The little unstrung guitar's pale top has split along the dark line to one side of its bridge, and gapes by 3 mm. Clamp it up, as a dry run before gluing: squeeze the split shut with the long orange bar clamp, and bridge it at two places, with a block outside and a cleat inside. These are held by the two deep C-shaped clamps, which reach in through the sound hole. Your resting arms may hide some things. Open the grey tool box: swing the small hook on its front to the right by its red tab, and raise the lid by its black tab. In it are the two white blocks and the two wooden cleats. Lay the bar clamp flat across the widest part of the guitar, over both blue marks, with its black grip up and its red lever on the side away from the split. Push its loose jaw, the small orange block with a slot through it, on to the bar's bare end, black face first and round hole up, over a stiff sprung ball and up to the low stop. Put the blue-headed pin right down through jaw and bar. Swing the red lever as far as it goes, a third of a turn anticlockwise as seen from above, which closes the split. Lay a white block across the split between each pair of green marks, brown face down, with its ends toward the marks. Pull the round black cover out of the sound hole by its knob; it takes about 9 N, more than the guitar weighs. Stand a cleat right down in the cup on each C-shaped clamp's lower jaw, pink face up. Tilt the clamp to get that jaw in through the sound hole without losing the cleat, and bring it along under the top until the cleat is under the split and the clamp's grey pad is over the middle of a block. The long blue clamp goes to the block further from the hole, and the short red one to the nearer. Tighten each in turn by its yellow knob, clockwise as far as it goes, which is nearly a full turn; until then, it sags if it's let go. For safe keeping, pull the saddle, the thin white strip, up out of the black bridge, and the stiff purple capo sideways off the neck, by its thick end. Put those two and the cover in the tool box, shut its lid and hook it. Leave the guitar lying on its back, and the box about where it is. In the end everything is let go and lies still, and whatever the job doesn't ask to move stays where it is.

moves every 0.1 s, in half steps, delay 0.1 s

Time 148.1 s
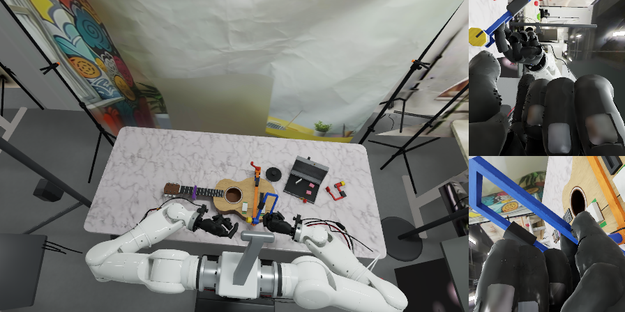C560 R542805343469577556592538499006e627749251 L501783328574552543567454441035e385754283

R472474506519472489498 L516484505514514501500
R470474506519472491498 L506492504
R470472506519472491498
R470474506519472491498
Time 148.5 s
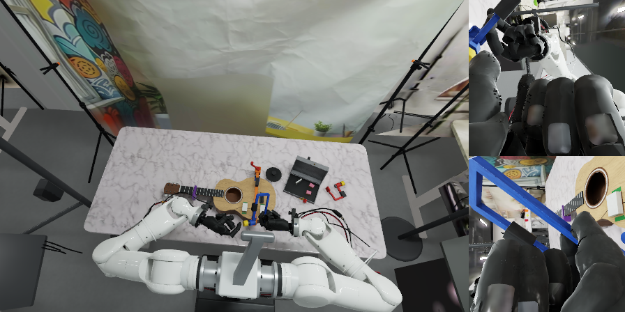C560 R536799343462571559592529524006e626754256 L503780328577549541562460432035e388758286

R470472506519470491498
R470472506519470491498
R484484505512484493498
R486486505510488495498
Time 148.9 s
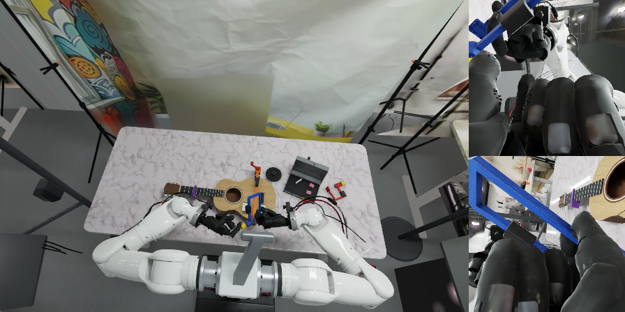C560 R530794344454566560587518546006e624760262 L503780328577549541562460432035e388758286

R482486501512482493498
R482482503512482493498
R490492503506490496498
R492494503504492498498
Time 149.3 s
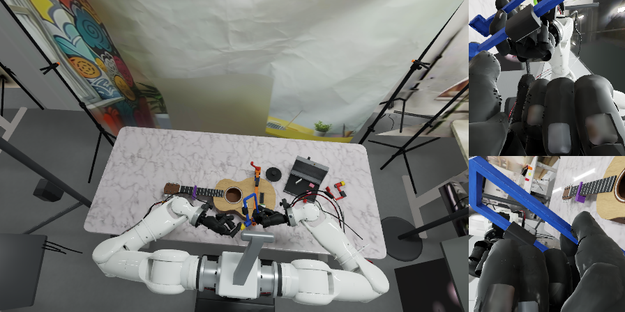C560 R527791344450563560582511556006e623762266 L503780328577549541562460432035e388758286

R490494503506492498498
R490490505508490497498
R490492501506490496498
R490492503506490496498
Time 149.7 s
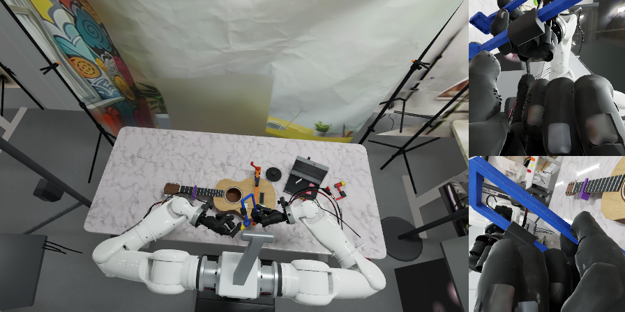C560 R525790344448562559578507562006e622764269 L503780328577549541562460432035e388758286

R490492501506492498498
R496496502
hold
hold
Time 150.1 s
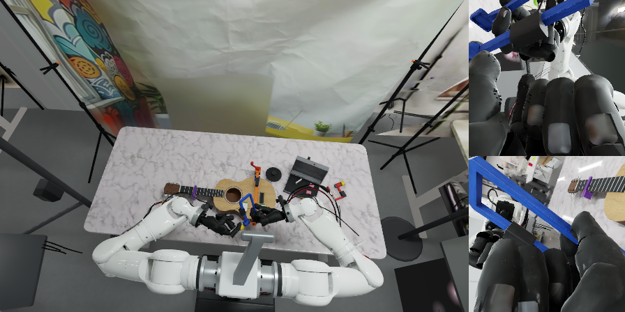C560 R524788344446561559576504565006e621765272 L503780328577549541562460432035e388758287

hold
L511496513504500500500
L518492525
L518492527504500498500
L509496515
L509498511
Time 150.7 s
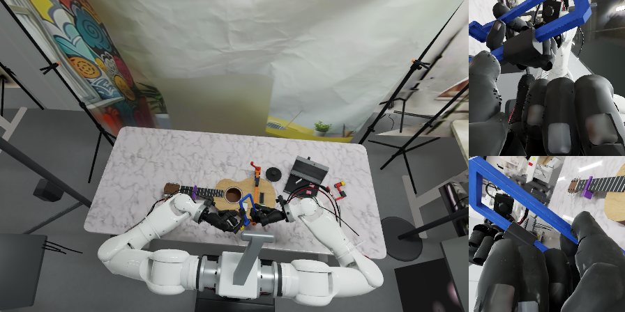C560 R524788344446561559575504566006e621765272 L507779332578547542561461431035e391762289

L509498513
L509498513
L507500512502500500500
L509500511
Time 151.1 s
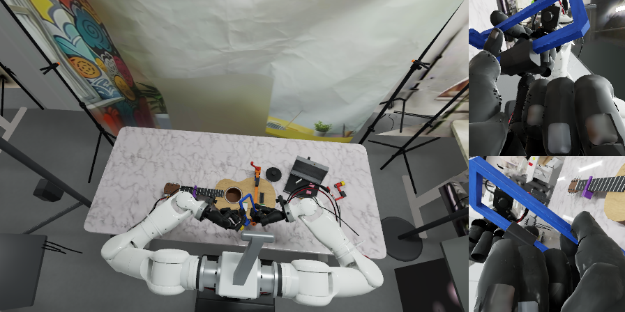C560 R524788344446561559575504566006e621765272 L508778335578547542561461431035e393764291

L509500511
L509498511
L505500508
hold
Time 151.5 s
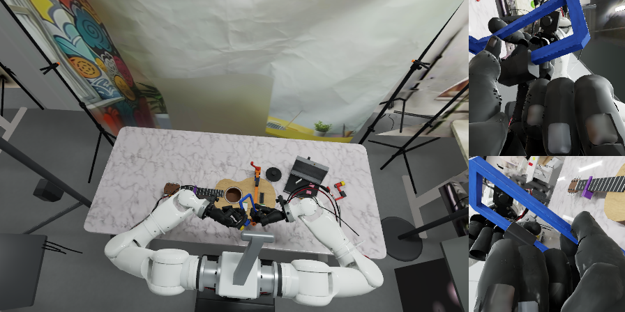C560 R524788344446561559575504566006e621765272 L510778337578547542561461431035e395766293

hold
hold
hold
L500500500500500500464
L500500500500500500464
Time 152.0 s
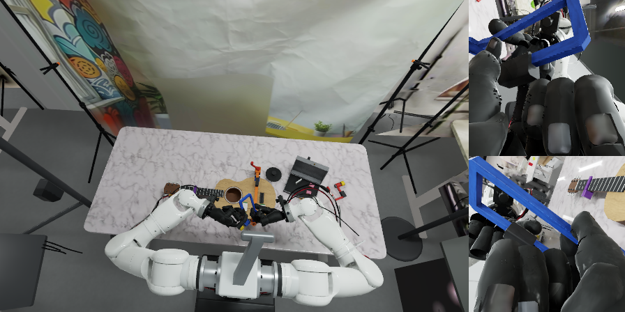C560 R524788345446561559575504566006e621765272 L510778337578547542561461431026e395766293

L500500500500500500488
L500500500500500500488
L500500500500500500488
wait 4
R500500500500500500521
R500500500500500500521
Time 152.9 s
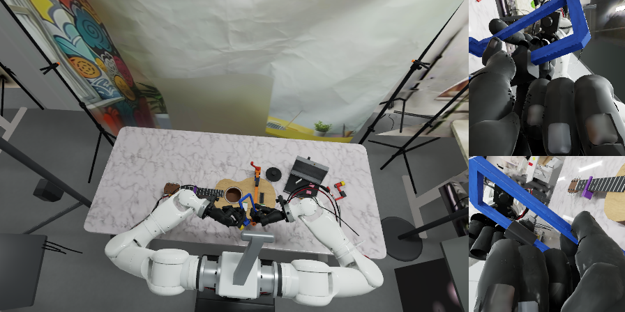C560 R524788345446561559575504566007e621765272 L510778337578547542561461431016e395766293

R500500500500500500511
hold
hold
hold
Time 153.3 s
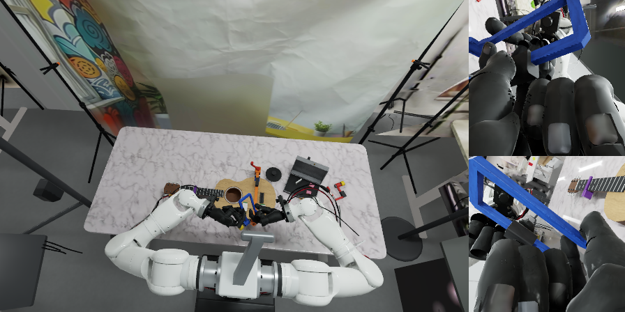C560 R524788345446561559575504566019e621764271 L510778337578547542561461431016e395766293

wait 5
R511488489500500500511
R520476477500500500511
R526470472500500498505
R524468470
R522470472
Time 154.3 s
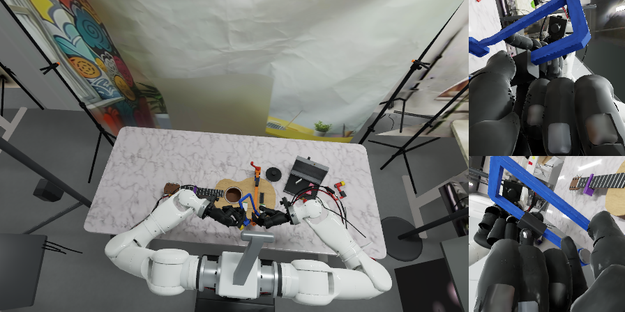C560 R527785341446561558575504566028e625759268 L510778337578547542561461431016e395766293

R520474477
R515480483
R505480492e512464497
R500480498e508476501
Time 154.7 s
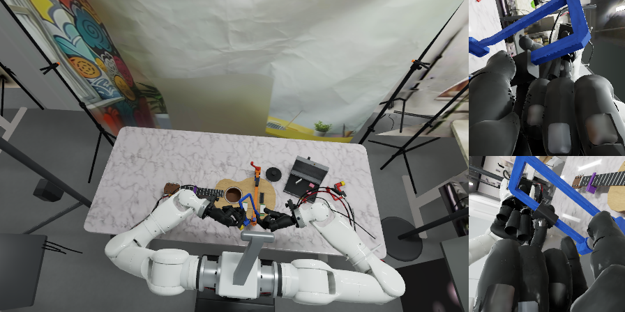C560 R532779336447562558575503566028e629748264 L510778337578547542561461431016e395766293

R498480500
R498484498
R500484500
R500484500
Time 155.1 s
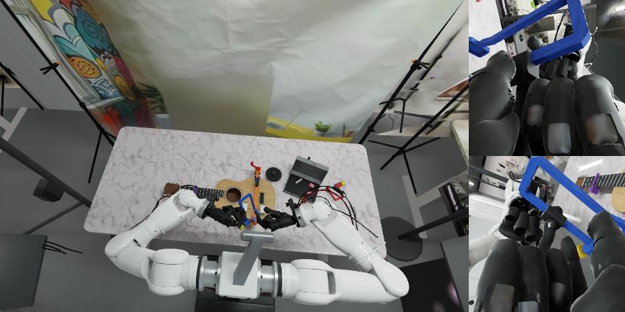C560 R532776336446561558575504566028e630745264 L510778337578547542561461431016e395766293

R500484500
R500488500
R500494500 Le496492504
Le496492504
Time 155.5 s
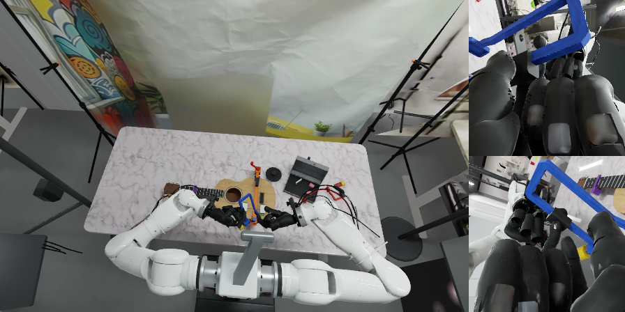C560 R532773336446561558575503566028e631744264 L510778337578547542561461431016e395766293

hold
hold
hold
Re500502500
R500498500498500502500e500500500
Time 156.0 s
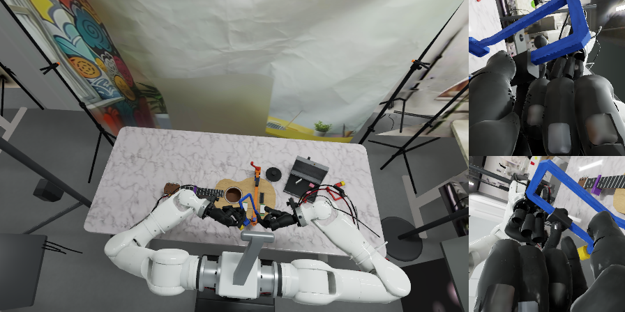C560 R532773336447561558575503566028e631743264 L510778337578547542561461431016e395765294

R502498500496502504500e500496500
R504498500492502505500e502494498
R506498500490504505500e502492498
R506498500488504505500e502488498
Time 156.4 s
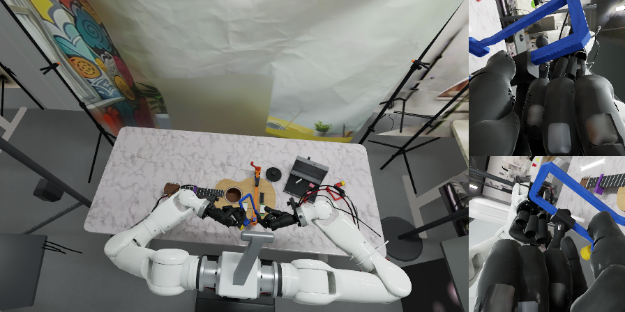C560 R532772335445562556576508565028e631742264 L510778337578547542561461431016e394765294

R508496501486506507500e504486498
R510496503485508509500e504484496
R512494505483508509500e504482496
R513494507481510509500e504478498
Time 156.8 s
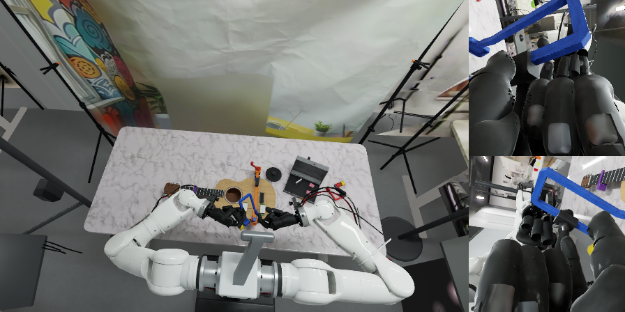C560 R533771335444564553577517561029e631740264 L510778337578547542561461431016e394765294

R515494507479512511500e504476498
R517494509477512512500e504476498
R517492513477514512500e504474500
R519492517475516514500e502472500
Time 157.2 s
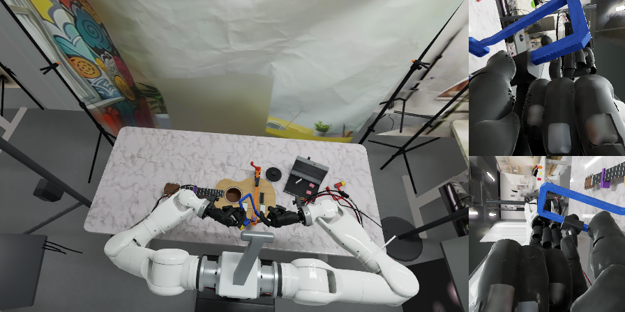C560 R535769336442567547579533551029e632735263 L510778337578547542561461431016e394765294

R521492521473516514500e502470502
R526492524473518514500e502470504
R528492528473520514500e502468504
R530494532473520514500e500470504
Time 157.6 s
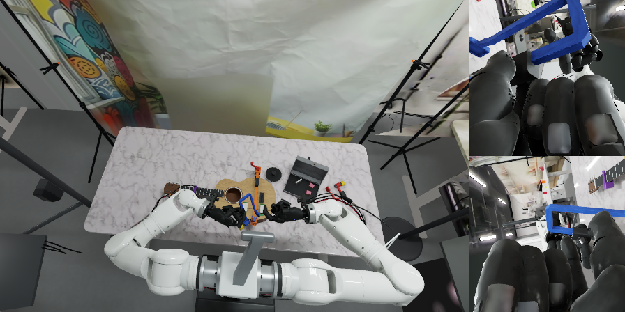C560 R539766340440569540580550533029e633728263 L510778337578547542561461431016e394765294

R533494536471522514500e501466508
R535496540471524514500e499462510
R539498543471526514500e497462512
R543502547471528514500e497464514
